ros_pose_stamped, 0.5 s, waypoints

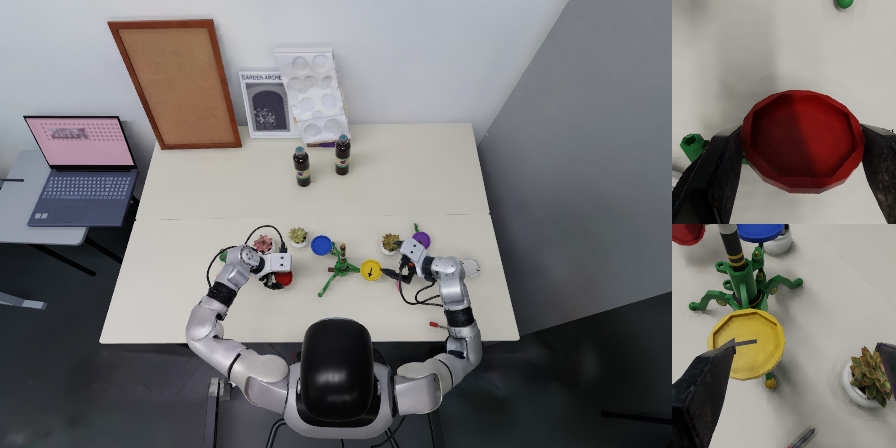R 331 -129 144, 38 76 -53, 89 -45 -1, 82. L 293 173 68, 0 -50 -86, -100 -3 1, 61. Camera -9 14 1030, 44 1 -90, 3 -100 1
right_pose: {position: {x: 0.3307, y: -0.1290, z: 0.1442}, orientation: {x: -0.745, y: -0.457, z: -0.412, w: 0.257}}
right_gripper: {position: 0.0816}
left_pose: {position: {x: 0.2935, y: 0.1731, z: 0.0680}, orientation: {x: 0.694, y: -0.671, z: 0.183, w: 0.187}}
left_gripper: {position: 0.0613}

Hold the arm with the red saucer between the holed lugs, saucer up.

right_pose: {position: {x: 0.3310, y: -0.1289, z: 0.1444}, orientation: {x: -0.746, y: -0.457, z: -0.411, w: 0.257}}
right_gripper: {position: 0.0824}
left_pose: {position: {x: 0.2374, y: 0.2075, z: 0.0484}, orientation: {x: 0.551, y: -0.797, z: 0.130, w: 0.208}}
left_gripper: {position: 0.0207}
